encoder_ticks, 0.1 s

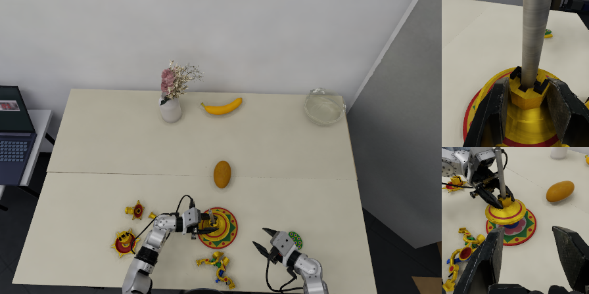R joints -5 -50 -25 -36 48 54 46, 258 -140 164, 57 74 -37, 78 -62 -3, 44. L joints -43 31 -26 22 -27 9 -64, 315 3 80, 12 -95 -28, -99 -15 8, 32. Camera 72 -42 1107, 46 3 -89, 3 -100 -2
1991,1484,1763,1640,2590,2661,2577,44,1557,2400,1755,2304,1740,2149,1325,32

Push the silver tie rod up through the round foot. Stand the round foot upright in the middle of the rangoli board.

2012,1465,1758,1654,2555,2641,2586,44,1544,2360,1731,2372,1797,2078,1359,0
